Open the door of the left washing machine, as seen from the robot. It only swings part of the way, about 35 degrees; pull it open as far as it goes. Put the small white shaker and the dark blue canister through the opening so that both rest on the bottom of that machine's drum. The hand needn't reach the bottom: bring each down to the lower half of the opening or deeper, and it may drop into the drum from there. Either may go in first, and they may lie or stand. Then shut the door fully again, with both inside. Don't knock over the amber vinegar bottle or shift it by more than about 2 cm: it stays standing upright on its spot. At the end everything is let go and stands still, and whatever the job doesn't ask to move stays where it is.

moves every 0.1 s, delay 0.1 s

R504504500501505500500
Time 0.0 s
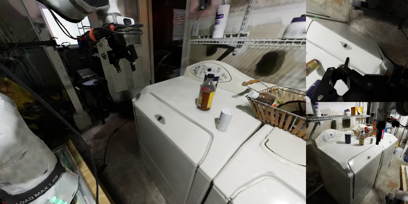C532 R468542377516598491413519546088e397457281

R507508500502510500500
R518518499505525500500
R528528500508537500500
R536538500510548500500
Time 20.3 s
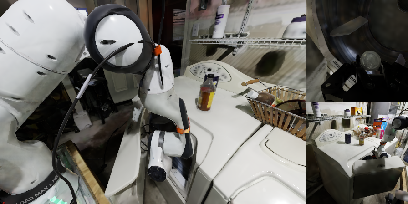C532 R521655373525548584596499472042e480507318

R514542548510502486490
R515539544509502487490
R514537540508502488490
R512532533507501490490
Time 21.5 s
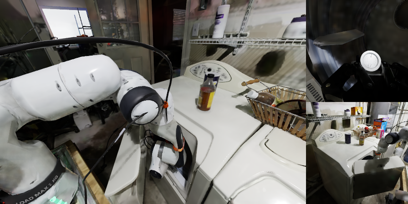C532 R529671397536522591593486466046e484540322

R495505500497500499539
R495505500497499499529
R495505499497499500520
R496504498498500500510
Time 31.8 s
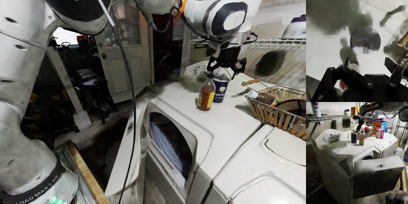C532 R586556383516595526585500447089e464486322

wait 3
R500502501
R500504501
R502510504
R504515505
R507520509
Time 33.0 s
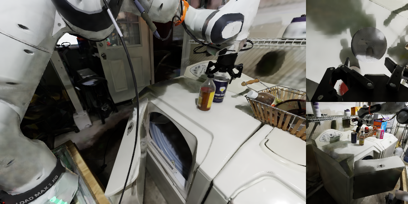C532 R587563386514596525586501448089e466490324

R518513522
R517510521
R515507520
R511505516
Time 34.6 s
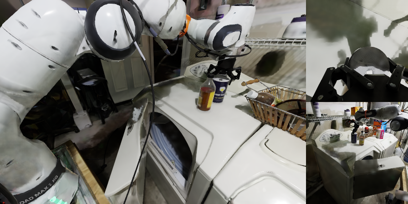C532 R593568395516595526585500447089e473503328

hold
R500501499500500500460
R500500499500500500460
R500500499500500500460
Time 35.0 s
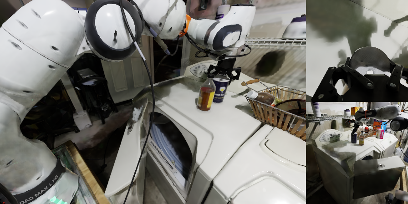C532 R593568395516595526585501447085e473503328

R500501498499500499460
R500501498499500499460
R500501498499500499460
hold
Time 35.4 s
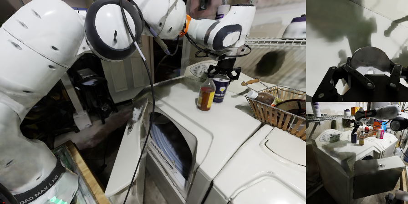C532 R593568395516595526585501447083e473503328

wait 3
R499497499
R499493500
R494483505501499499490
R490473509
R476463519503499498490
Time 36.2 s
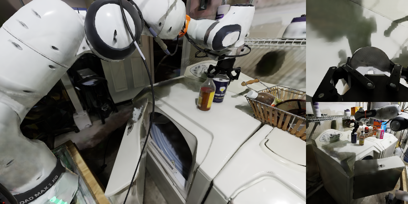C532 R593568396516595526585500447083e472502328

R464454527505498497490
R448451530506498497490
R435451528507498497490
R425457518507498497490
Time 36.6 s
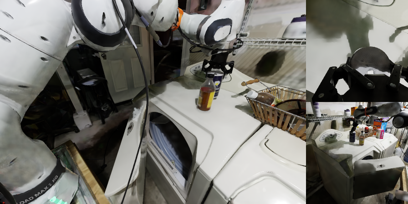C532 R585560404518594530586499450083e466494329

R418462507507497497490
R415469492507497498490
R413473481507496498490
R415478469507495498490
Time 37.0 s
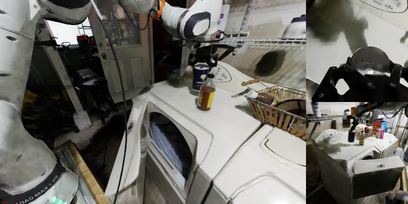C532 R567553408520592535587500451083e451478325

R416481462507493498490
R420486455507492498490
R424489451508492499490
R430494445508492499490
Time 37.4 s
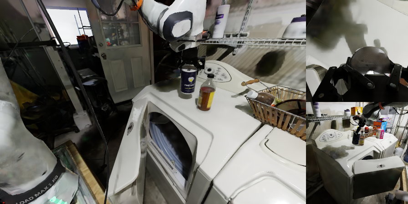C532 R547553397518590539589502454083e437464313

R435498442509492499490
R444504438509493499490
R450508437509493499490
R459514438510493500490
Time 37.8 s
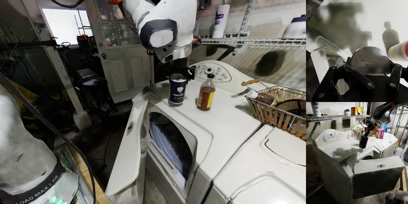C532 R529559379513589544591507459083e425458299

R465518440510493500490
R473525445511493500490
R479530449511493500490
R485537457512493500490
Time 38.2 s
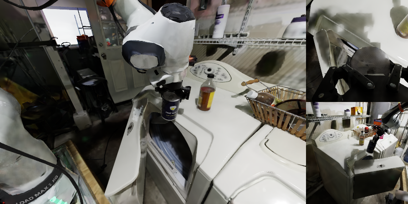C532 R519571358507586551592514464083e419456290

R490541463512493501490
R497548472512493501490
R505555478511493500490
R512561487511493499490
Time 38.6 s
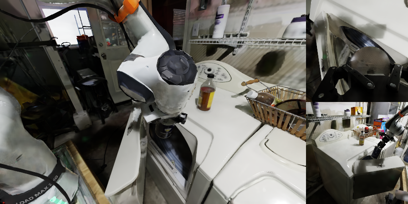C532 R512588344502581559593521469083e425457291

R516566493510494498490
R522566502510494496490
R526567508509495495490
R528565516509495494490
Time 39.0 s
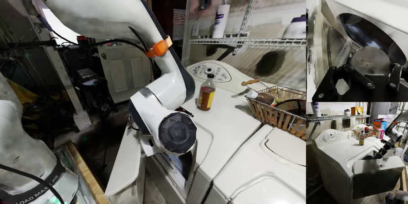C532 R510609338500576565593524473083e441464304

R528564523509495493490
R527562529509496491490
R526561533509497490490
R525558538509498488490
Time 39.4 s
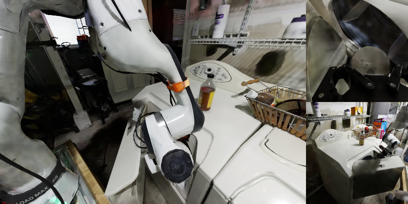C532 R513629340502573569595520475083e458477316

R525556541510498486490
R526553546510499484490
R526551548510499482490
R527549552509500480490
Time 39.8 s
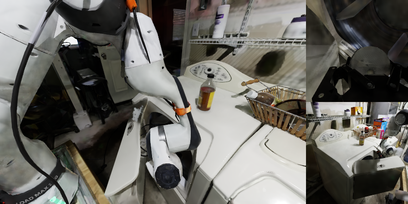C532 R515647348510569572596511476083e469493323

R528546555509501479490
R531541558509502478490
R533537560510502476490
R536530558510502477490
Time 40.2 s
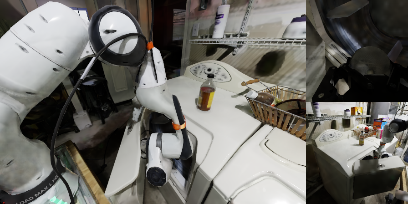C532 R519663360524563574596494473083e474508329

R537524555510502478490
R535516548510502482490
R534509542510502484490
R529503534509501487490
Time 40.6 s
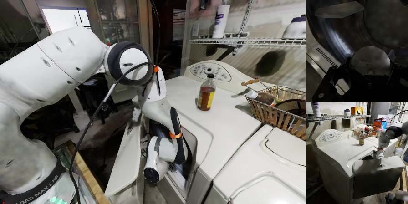C532 R526672371536554576593479470083e477521332

R524498529507501490490
R519494523506500492490
R515491520506500494490
R513489518506500495514
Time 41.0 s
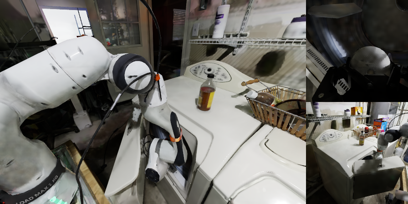C532 R529675375539550577592474470083e478527333

R512488517506501495506
R511488516506501496506
R510489515505501496500
R507494510503500497500
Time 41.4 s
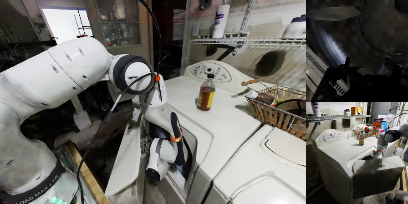C532 R531673377541546579591473469088e478527333

R503497506
R501500502
hold
R498502499
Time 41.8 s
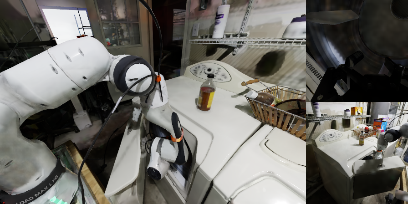C532 R533672379542543580590472468088e478528332

R498502500
R498502500
R498502500
R498502499
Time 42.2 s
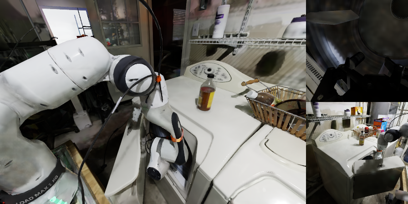C532 R533672380542543580590472468088e479528332

R498502499
R499501500
R499501500
hold
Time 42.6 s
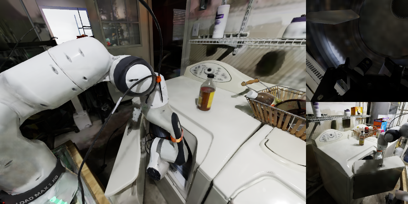C532 R533672379542544580590472468088e479528332

hold
hold
hold
hold
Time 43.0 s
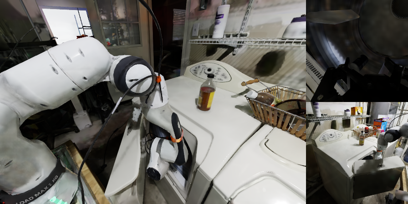C532 R533672379542544580590472468088e479528332

hold
hold
hold
hold
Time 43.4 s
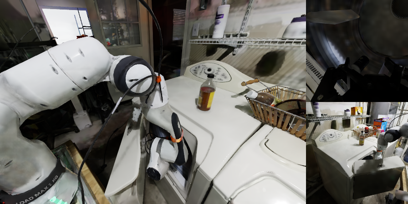C532 R533672379542544580590472468088e479528332

hold
hold
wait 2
R496497497499500502460
R493494494498499503460
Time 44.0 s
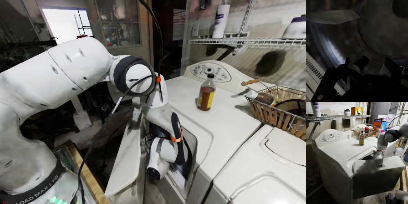C532 R533672380542544580590472468087e478528332

R483484485496497507460
R475474476494495511460
R473461464493495516460
R474451457492495520460
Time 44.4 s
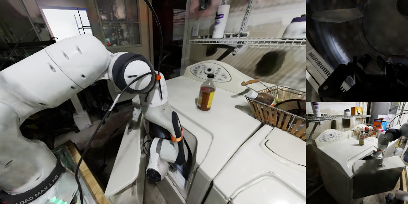C532 R528671376536548580593475473050e478524331

R477443453491496521460
R480438453490497521465
R482433458490498520475
R483430464490499519485
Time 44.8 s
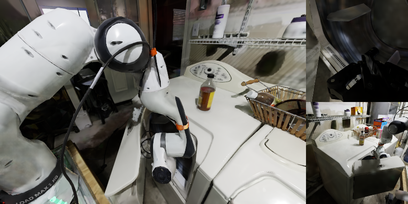C532 R523660364520560577598490482010e475508328

R483427472489499516495
R483426478489499514500
R480424486488499512500
R478424492488499510500
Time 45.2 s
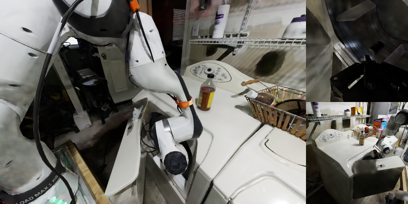C532 R521642355507570571599503487000e467490322

R474423498488499508500
R472423501489498506500
R468423503489498505500
R465423504489497503500
